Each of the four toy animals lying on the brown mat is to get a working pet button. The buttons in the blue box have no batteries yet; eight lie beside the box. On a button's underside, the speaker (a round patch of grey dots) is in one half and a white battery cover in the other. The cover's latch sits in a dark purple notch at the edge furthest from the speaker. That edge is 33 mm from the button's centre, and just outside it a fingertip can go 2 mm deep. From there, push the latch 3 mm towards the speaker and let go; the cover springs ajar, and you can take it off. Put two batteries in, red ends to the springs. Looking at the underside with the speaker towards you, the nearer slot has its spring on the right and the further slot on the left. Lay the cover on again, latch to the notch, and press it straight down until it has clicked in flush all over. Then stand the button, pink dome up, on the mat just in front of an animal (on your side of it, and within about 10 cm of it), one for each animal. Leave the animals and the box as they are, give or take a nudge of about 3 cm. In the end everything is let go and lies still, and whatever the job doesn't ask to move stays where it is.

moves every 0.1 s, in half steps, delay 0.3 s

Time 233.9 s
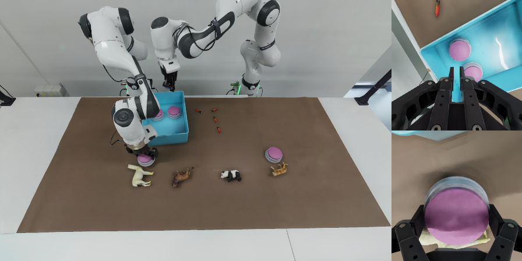C554 R441714359502600508599499483079e407598459 L471672439504600504469505405012e573589492

L504534520498484500500e504494516
L506540522500490498500e504496512
L508542524502494498500
L510544524
L510544524
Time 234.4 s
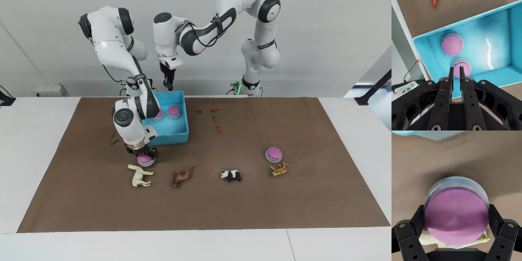C554 R441714359502600508599499483079e407598459 L469669437499600499483499401012e574587496

L509544526
L510540524
L508528518
L506514508
hold
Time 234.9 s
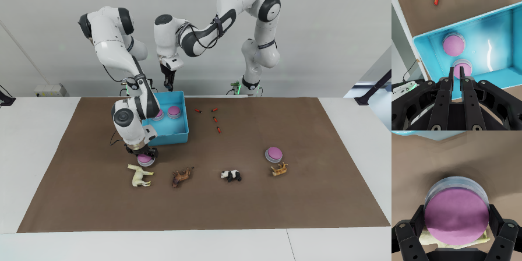C554 R441714359502600508599499483079e407598459 L469672438499600500485499401012e574587496

L502494498
L498494498
hold
hold
hold
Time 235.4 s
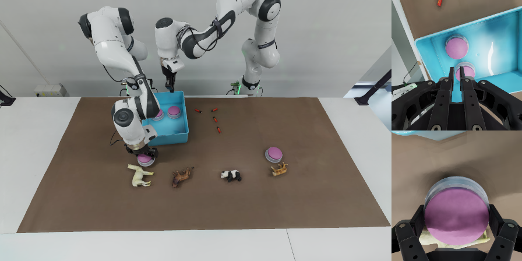C554 R441714359502600508599499483079e407598459 L471674440500600500486500401012e574587497

hold
R500512500 L498526500500500498540
R500524500 L498550500500500498540
R502532500 L498578500500500500540
R502538500 L494596498500500500540
R502540498 L494606496500500500540
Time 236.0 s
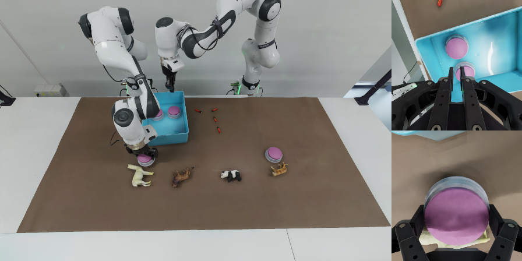C554 R441714359502600508599500483079e407598458 L471675440500600500486500401020e574587497

R502538496e486512482 L494606494498500498534
R502532494e482512484 L494604492498500498521
R502528492 L494602490498500498508
R502522492 L494600490
R504516492 L494598488
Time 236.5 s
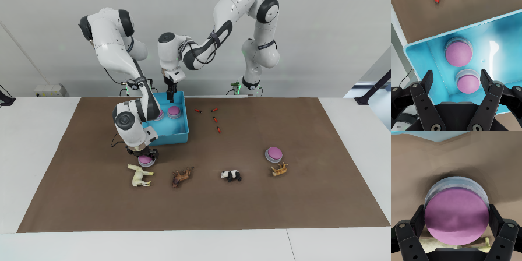C554 R441718360501600510599501484079e407599457 L471693441500600501486501401088e571589495

R506514494 L494590488
R506512494 L494582488494502498500
R506512494 L494568488494502498500
R504512494e478506492 L494556488494502498500
R504512496e478504492 L496538488492502498500
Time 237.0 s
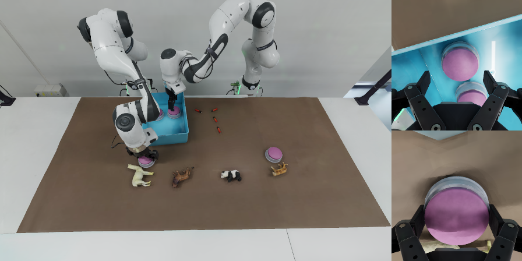C554 R441719360501600510599500485079e406600456 L471708441500600503486503401088e567592491

R502510500 L496522486492502498500
R500508500 L496512488494502498500
R500502502 L496508488494502498500
R500502504 L496506488494502498500
R500502504 L496506488494502498500
